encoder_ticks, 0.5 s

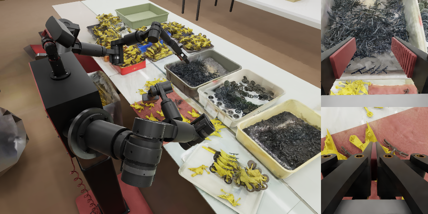R joints -38 90 43 -79 37 60 10, 388 189 30, 23 58 -78, 93 -38 0, 0. L joints 24 75 -62 -76 -23 91 -52, 724 246 217, 62 -5 -78, 0 -100 6, 58. Camera -104 -704 956, 40 61 -69, 84 -55 1
1612,3074,2540,1146,2465,2730,2161,0,2323,2901,1343,1188,1782,3079,1451,58

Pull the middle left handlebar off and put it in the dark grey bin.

1614,3074,2541,1150,2471,2735,2157,0,2441,3053,1320,1107,1655,3336,1194,60
